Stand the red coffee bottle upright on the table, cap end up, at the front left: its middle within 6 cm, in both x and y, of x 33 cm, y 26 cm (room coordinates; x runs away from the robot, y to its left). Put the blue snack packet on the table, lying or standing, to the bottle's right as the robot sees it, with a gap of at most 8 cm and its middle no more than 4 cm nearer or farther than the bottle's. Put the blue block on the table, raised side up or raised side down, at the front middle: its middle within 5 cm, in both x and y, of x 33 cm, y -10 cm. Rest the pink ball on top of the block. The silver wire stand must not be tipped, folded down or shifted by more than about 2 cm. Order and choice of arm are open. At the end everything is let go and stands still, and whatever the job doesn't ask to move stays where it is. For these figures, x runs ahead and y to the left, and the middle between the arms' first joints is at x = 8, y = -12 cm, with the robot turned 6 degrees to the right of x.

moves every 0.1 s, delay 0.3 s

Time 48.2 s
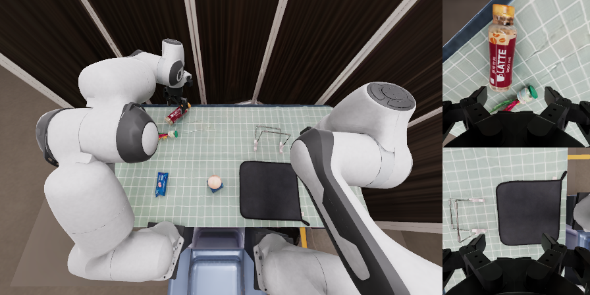C567 R570637296501600503491503400085e559556176 L441686384482596477581501441085e441577288

L504503520500505498500
L502506515500505497500
L501507511499505497500
L501507510500504497500
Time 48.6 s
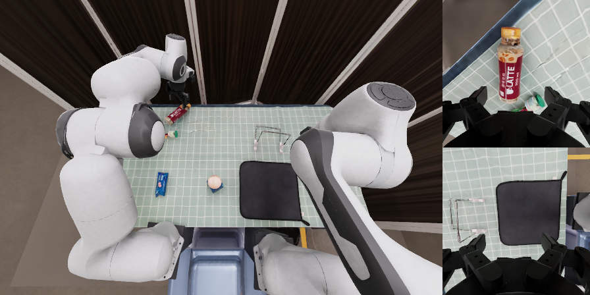C567 R570637296501600503491503400085e559556176 L443686392481596479578502438085e442583293

L501506510500504498500
L501505510500504498500
L501505510501504497500
L501505510501504497500
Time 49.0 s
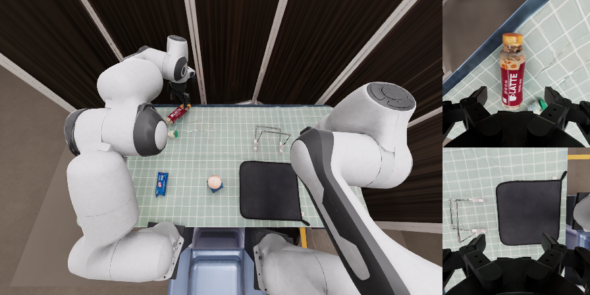C567 R570637296501600503491503400085e559556176 L443690394481596479577501436085e442586295

L501502508501503497500
L501500508501503497500
L501498508501503497500
L501497507502503497500
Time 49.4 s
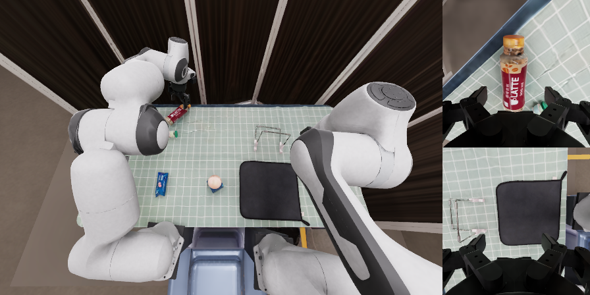C567 R570637296501600503491503400085e559556176 L442692394481596479576501435085e442588296

L501497507501502498500
L501497506501502498500
L501498505501502498500
L501499503
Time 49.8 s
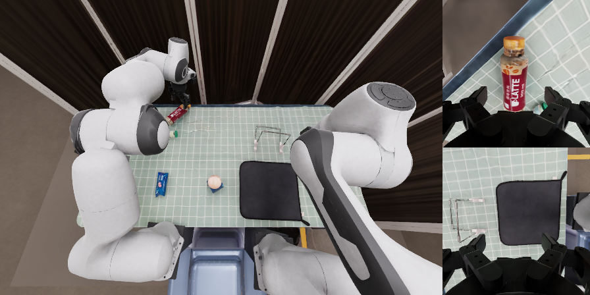C567 R570637296501600503491503400085e559556176 L442692395481596479575501434085e442588296

L501500502
hold
hold
hold
